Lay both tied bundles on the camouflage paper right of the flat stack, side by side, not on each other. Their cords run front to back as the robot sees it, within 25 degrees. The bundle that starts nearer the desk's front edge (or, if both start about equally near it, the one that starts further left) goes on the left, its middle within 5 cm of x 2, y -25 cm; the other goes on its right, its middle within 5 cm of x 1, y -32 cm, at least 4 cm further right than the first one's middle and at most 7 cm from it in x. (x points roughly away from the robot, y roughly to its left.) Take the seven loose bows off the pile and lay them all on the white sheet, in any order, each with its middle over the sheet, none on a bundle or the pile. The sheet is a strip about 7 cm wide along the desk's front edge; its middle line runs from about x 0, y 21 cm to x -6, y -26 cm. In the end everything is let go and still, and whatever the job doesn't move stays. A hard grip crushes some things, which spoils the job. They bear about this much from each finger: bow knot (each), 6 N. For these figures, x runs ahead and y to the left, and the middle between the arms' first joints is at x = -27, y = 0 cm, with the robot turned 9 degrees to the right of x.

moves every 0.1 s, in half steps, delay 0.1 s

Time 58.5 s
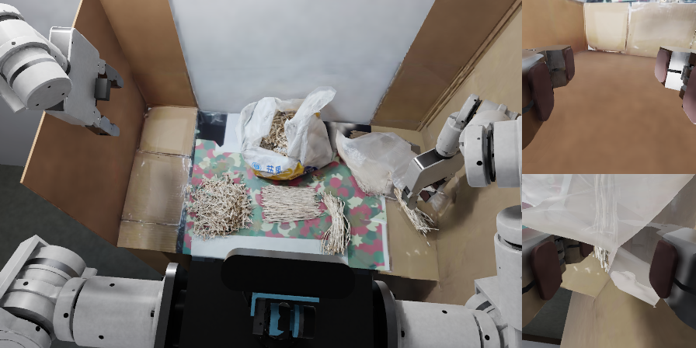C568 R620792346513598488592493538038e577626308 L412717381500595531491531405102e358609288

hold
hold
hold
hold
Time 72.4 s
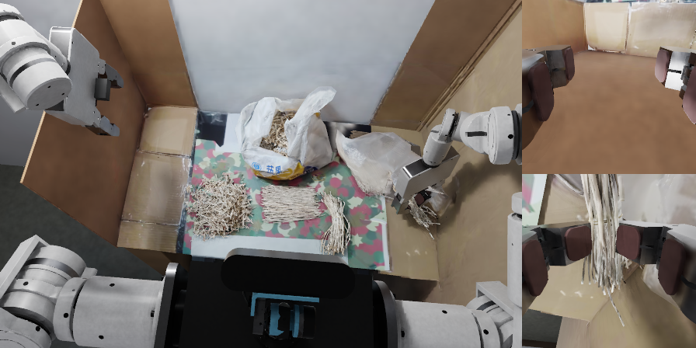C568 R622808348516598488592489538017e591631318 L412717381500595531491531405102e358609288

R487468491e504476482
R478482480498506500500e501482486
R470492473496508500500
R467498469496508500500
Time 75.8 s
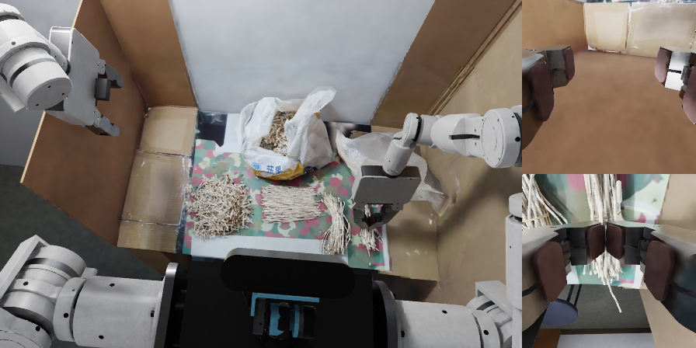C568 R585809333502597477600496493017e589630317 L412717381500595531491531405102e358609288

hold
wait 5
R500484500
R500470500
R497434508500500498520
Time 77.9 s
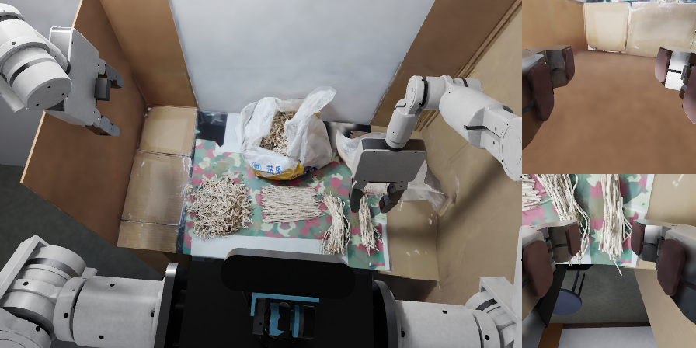C568 R581785340503597476600495493069e589620308 L412717381500595531491531405102e358609288

hold
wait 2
L508508495498500500495
L517516490498500500495
L548542474494500501495
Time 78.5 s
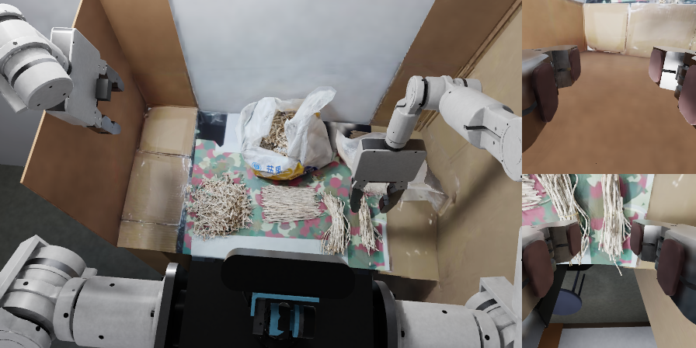C568 R581785340503597476600495493070e589620308 L414718381501595530491530405100e360608290

L574566455490502501495
L590580446488504501496
L593586442486502501495e589474532
L595588440486502503512e603476535
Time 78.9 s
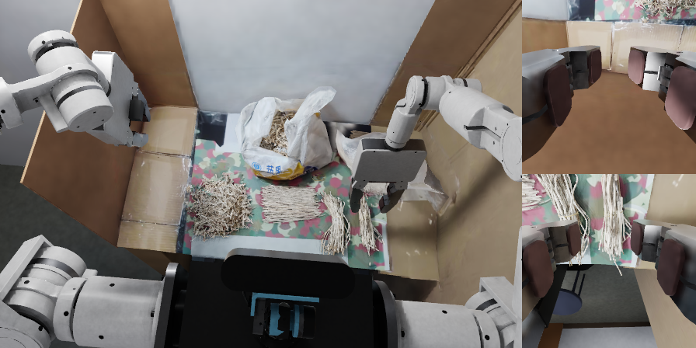C568 R581785340503597476600495493069e589620308 L433734370502598522490522403081e372606296

L594586444488502503495
L595588442488504501515
L595590440486502501495
L595588442486502503516e618510546
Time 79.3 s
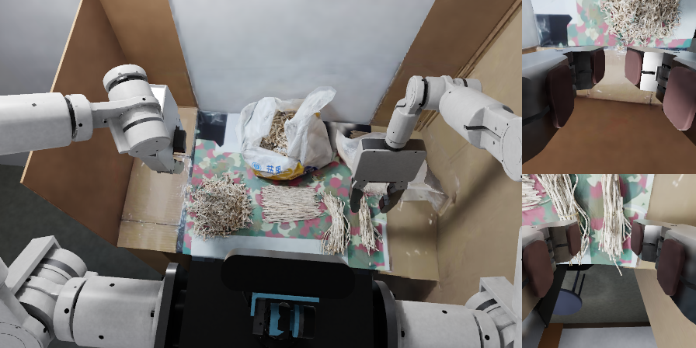C568 R581785340503597476600495493070e589620308 L453752358501599513490513401060e393604305

L597588439486504503495e624516542
L595594442488502501515
L595604442486502501500
L574608451488502503506
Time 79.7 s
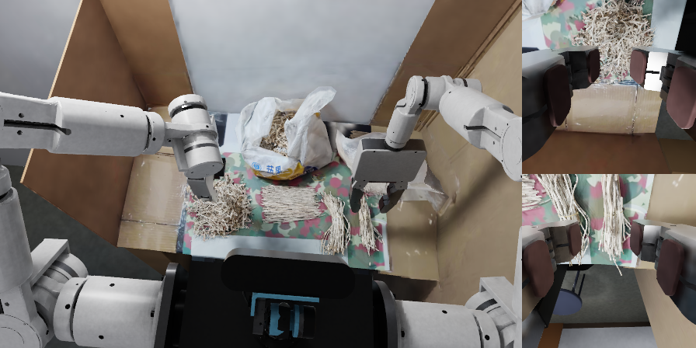C568 R581785340503597476600495493070e589620308 L474771347500600504488504401049e415610315

L557608461492502501500e596554538
L528574478
L505538492
L500514498
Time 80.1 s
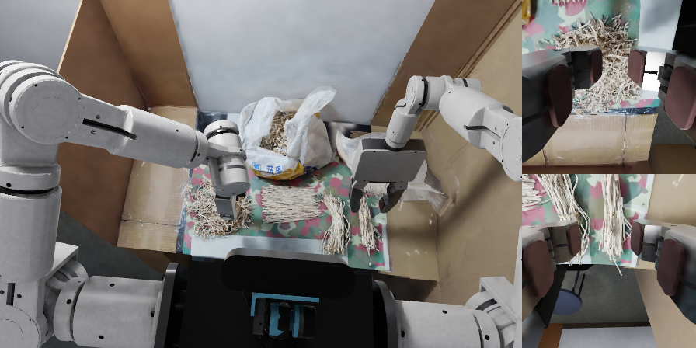C568 R581785340503597476600495493069e589620308 L481787341500600500488500401048e429617321

hold
hold
L500500500500500500508
hold
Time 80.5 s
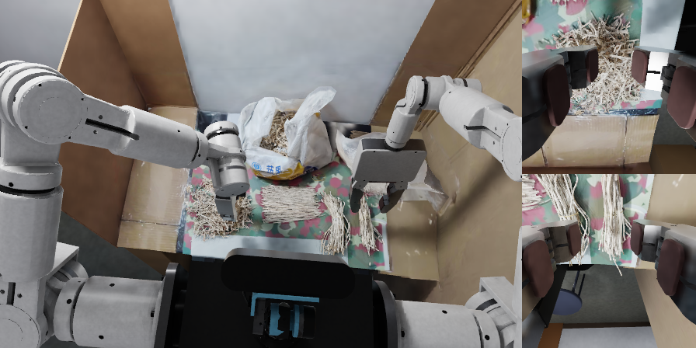C568 R581785340503597476600495493070e589620308 L481787341500600500488500401044e430617321

hold
L500500500500500500508
hold
hold
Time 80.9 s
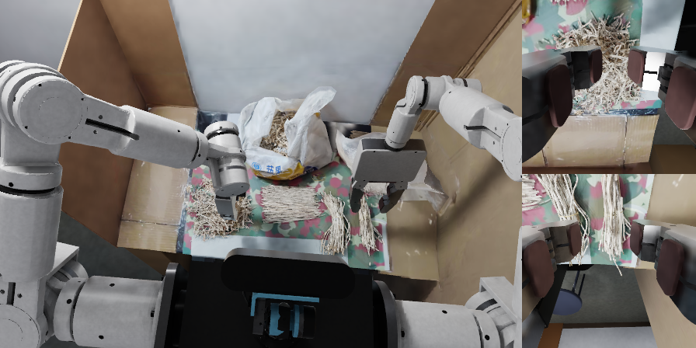C568 R581785340503597476600495493070e589620308 L481787341500600500488500401047e430617321

hold
hold
L500500500500500500508
hold
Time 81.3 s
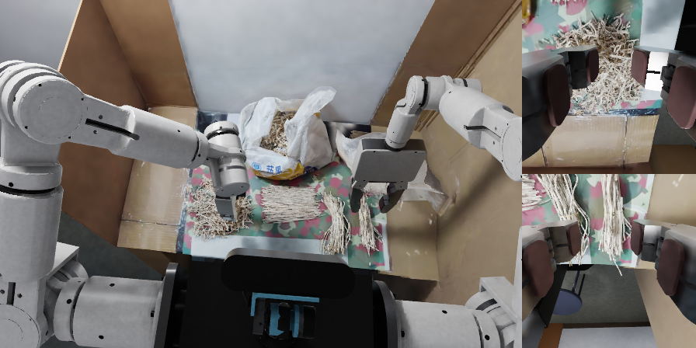C568 R581785340503597476600495493070e589620308 L481787341500600500488500401043e430617321

hold
L500500500500500500508
hold
hold
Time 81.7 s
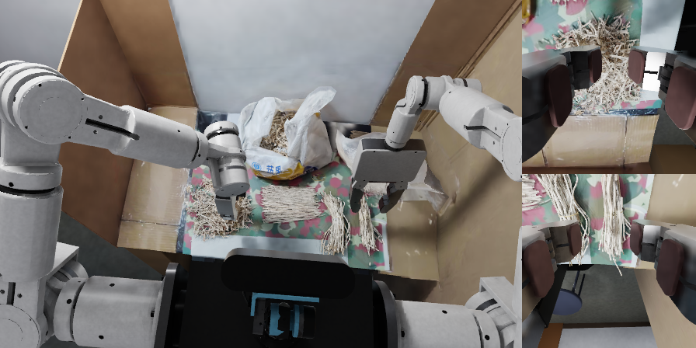C568 R581785340503597476600495493070e589620308 L481787341500600500488500401047e430617321

L500500500500500500506
hold
L500500500500500500505
hold
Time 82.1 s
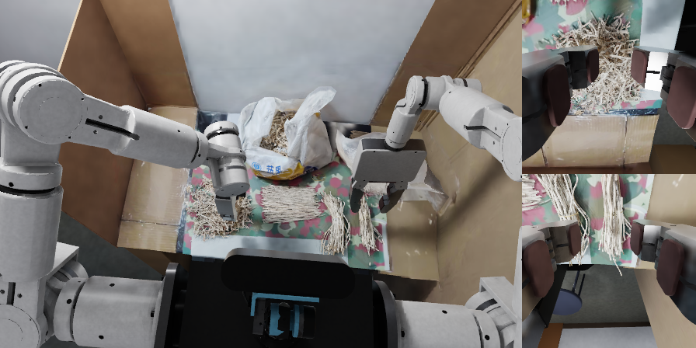C568 R581785340503597476600495493069e589620308 L481787341500600500488500401048e430617321

hold
L500500500500500500508
hold
hold
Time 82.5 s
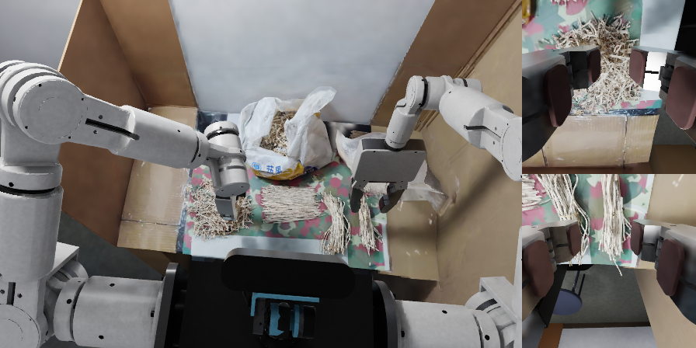C568 R581785340503597476600495493070e589620308 L481787341500600500487500401040e430617321

L500500500500500500509
hold
hold
L500500500500500500506
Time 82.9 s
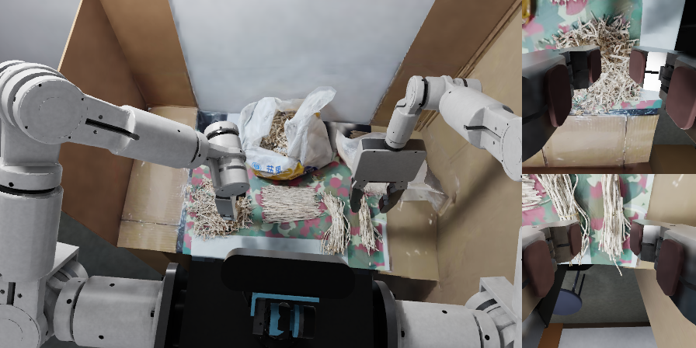C568 R581785340503597476600495493070e589620308 L481787341500600500487500401045e430617321

hold
L500500500500500500505
hold
hold
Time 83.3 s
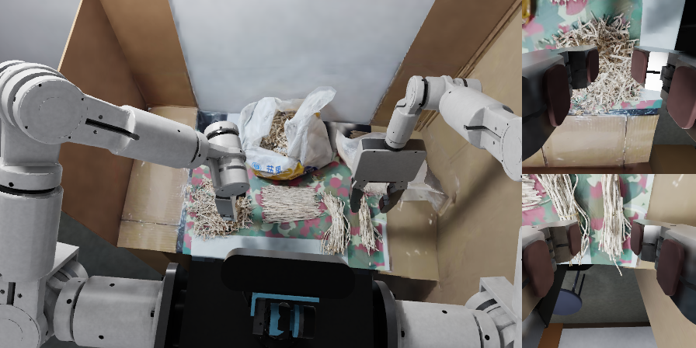C568 R581785340503597476600495493070e589620308 L481787341500600500487500401045e430617321

L500500500500500500507
hold
hold
L500500500500500500509
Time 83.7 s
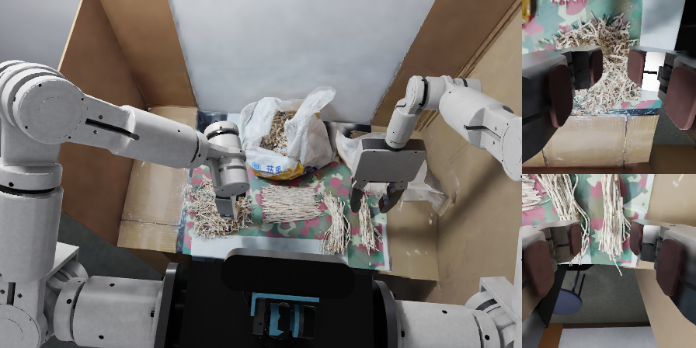C568 R581785340503597476600495493070e589620308 L481787341500600500487500401047e430617321

hold
hold
L500500500500500500508
hold
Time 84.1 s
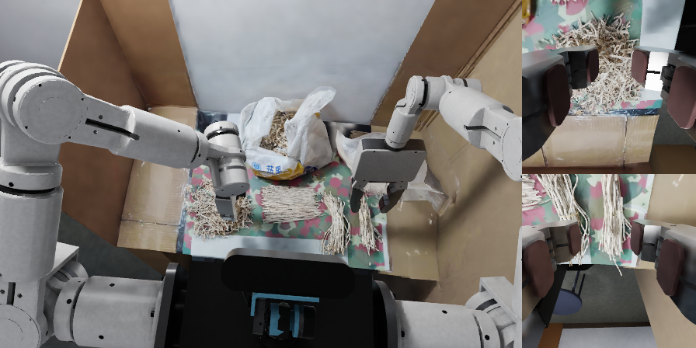C568 R581785340503597476600495493069e589620308 L481787341500600500487500401044e430617321

hold
hold
hold
L500500500500500500506
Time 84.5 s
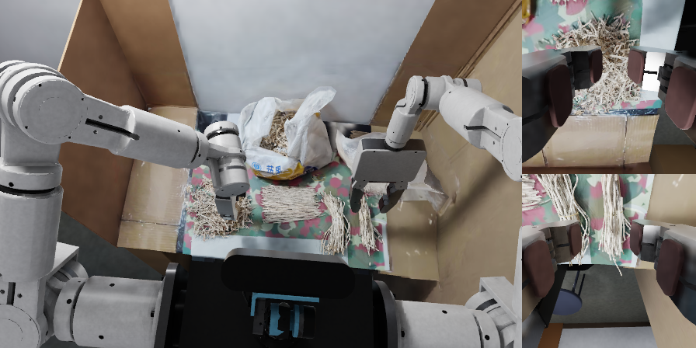C568 R581785340503597476600495493070e589620308 L481787341500600500487500401048e430617321

hold
hold
L500500500500500500508
hold
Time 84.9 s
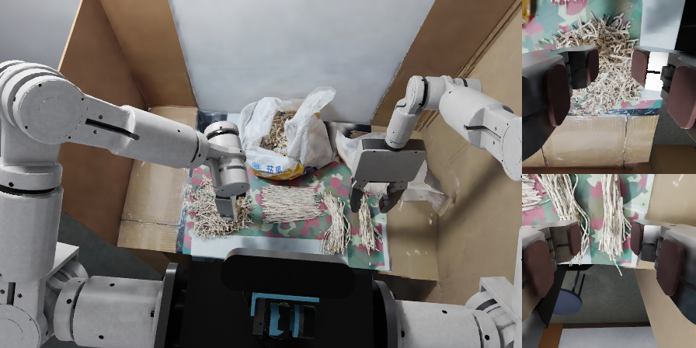C568 R581785340503597476600495493069e589620308 L481787341500600500487500401043e430617321

hold
L500500500500500500508
hold
L500500500500500500505
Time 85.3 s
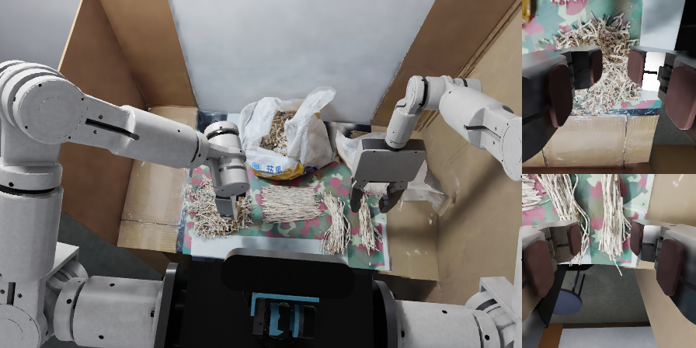C568 R581785340503597476600495493070e589620308 L481787341500600500487500401048e430617321

hold
hold
L500500500500500500508
hold
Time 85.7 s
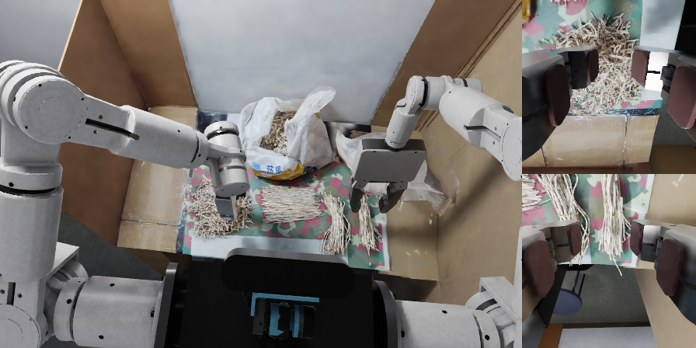C568 R581785340503597476600495493070e589620308 L481787341500600500487500401043e430617321

hold
L500500500500500500508
hold
L498500502
